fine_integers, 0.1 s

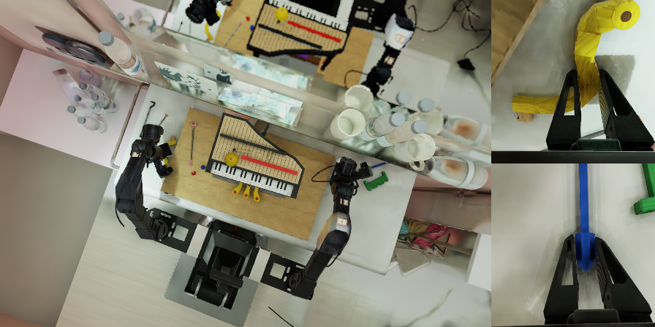R 524 -370 15, 41 -50 -76, -77 -64 0, 16. L 310 412 13, 0 -1 -100, -68 74 -1, 16. Camera 329 46 1296, 6 2 -100, 36 -93 0
52383,-36986,1460,24379,-11468,9046,1562,30957,41195,1325,11404,-29231,117,1568

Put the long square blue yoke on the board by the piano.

52394,-36996,1457,24372,-11465,9040,384,30956,41194,1325,11404,-29231,117,328
